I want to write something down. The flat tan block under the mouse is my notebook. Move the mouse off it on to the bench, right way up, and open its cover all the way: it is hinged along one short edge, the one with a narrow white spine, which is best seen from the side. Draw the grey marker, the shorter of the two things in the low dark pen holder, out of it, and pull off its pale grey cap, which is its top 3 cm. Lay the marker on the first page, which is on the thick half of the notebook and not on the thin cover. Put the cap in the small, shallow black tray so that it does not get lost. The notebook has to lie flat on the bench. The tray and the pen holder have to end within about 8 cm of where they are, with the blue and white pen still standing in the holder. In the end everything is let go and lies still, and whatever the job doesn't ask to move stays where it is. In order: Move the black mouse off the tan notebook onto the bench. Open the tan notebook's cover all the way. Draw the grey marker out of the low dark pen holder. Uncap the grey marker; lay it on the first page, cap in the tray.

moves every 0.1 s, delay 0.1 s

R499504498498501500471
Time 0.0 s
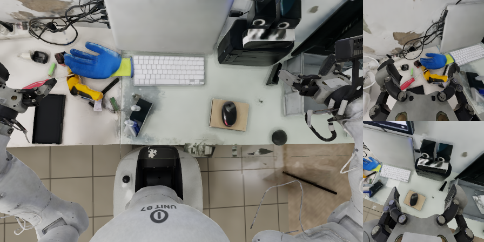C582 R589606294477559577596502527121e634609187 L419633294527528592596500472120e430659176

R498508497495501499471
R495516493490502498482e507459492
R496521491487504498500
R499526488484505496500
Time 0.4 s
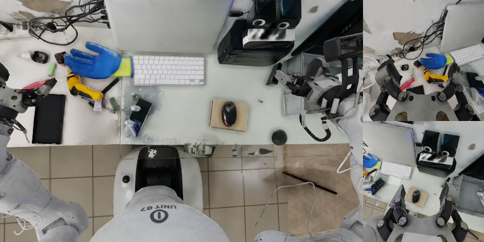C582 R588613291482570569597503522092e635603188 L419633294527528592596500472120e430659176

R490524489484504498500
R488523490485504498500
R489524490484504498500e499480515
R492525489483504498500
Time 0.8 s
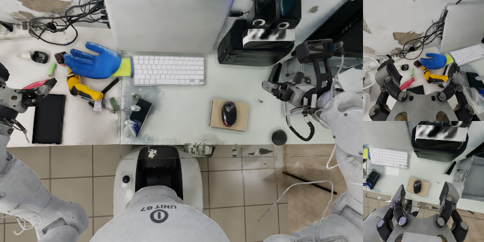C582 R584623286487584553599505516092e633605196 L419633294527528592596500472120e430659176

R496526487482505497500
R496528486482506496500
R495529486481506496500e494466518
R494528487481506496500e491467521
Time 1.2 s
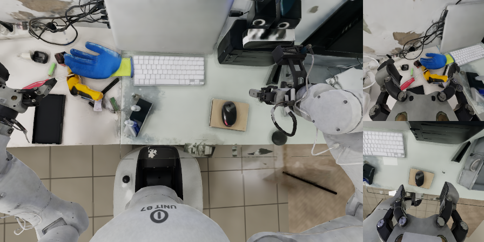C582 R581635280492595531599505509092e632594202 L419633294527528592596500472120e430659176

R496526489482506496500
R496526490485504496500
R494528489486503497500
R493530489490502498500
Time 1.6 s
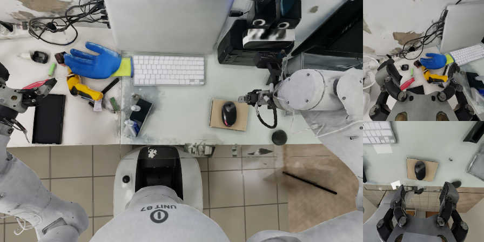C582 R578646275499600508600501501092e628586210 L419633294527528592596500472120e430659176

R494530490495502499500
R495531489
R495528490e499498501
R497522492e499494501
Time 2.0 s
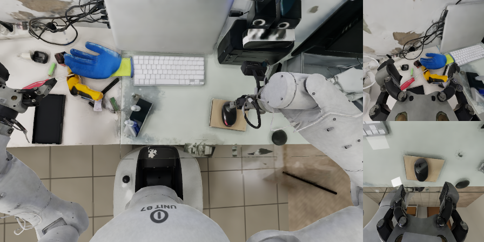C582 R576658272499600501600501499092e627587213 L419633294527528592596500472120e430659176

R499515495
R498512496
R497512495
R498511495
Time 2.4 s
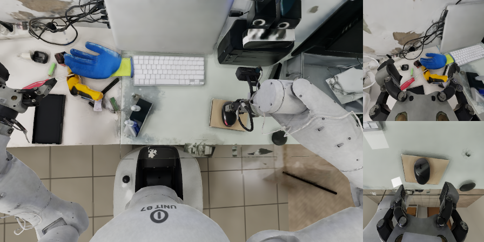C582 R575664270500600501600500499092e627586213 L419633294527528592596500472120e430659176

R499509496e498495502
R499507497e498493502
R500505499
R499505499
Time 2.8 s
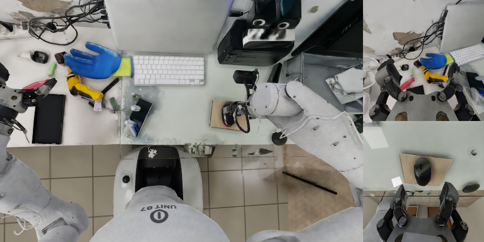C582 R574668269500600501600500499092e626585213 L419633294527528592596500472120e430659176

R499507497
R499506497
R499504498
Re498495502
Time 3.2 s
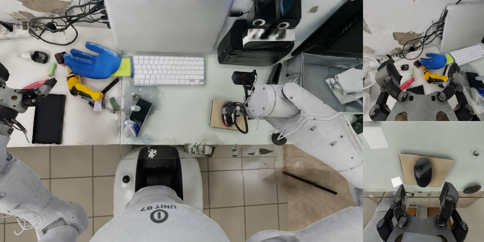C582 R574669268500600501600500499092e626585214 L419633294527528592596500472120e430659176

Re498495502
hold
hold
hold
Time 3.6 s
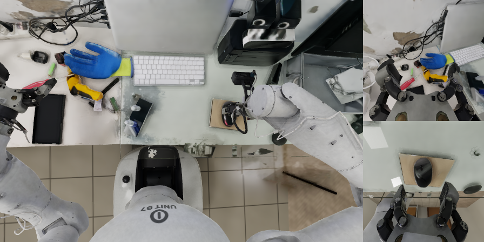C582 R574670268500600501600500499092e626584214 L419633294527528592596500472120e430659176

hold
R501503500
R501507500
R501514499
R500518498
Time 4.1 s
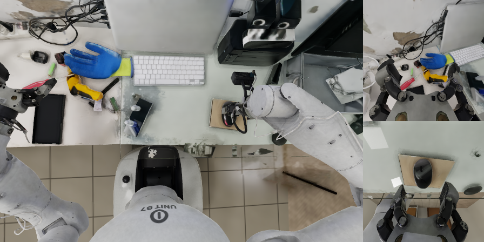C582 R574671268500600501600500499092e626585214 L419633294527528592596500472120e430659176

R500514497
R500512498499499499500
R501511499
R501510498
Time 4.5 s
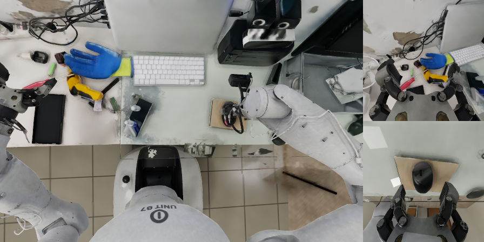C582 R574677268500600501600500500092e625587215 L419633294527528592596500472120e430659176

R501509499
R500508499
R500505499
R500505499
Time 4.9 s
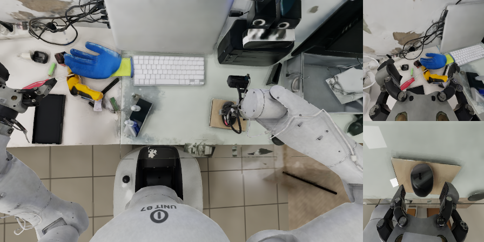C582 R574679268501600501600499500092e625588216 L419633294527528592596500472120e430659176

R500507499
R500507499
R500504499e498496502
R500502499e498495502
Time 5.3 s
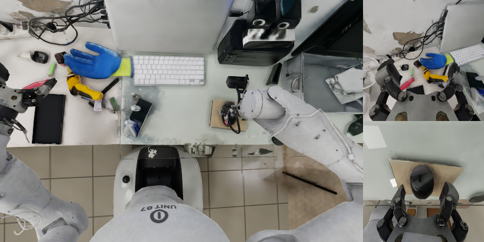C582 R574682268500600501600500500092e625588217 L419633294527528592596500472120e430659176

hold
hold
hold
hold
R500500500500500500460
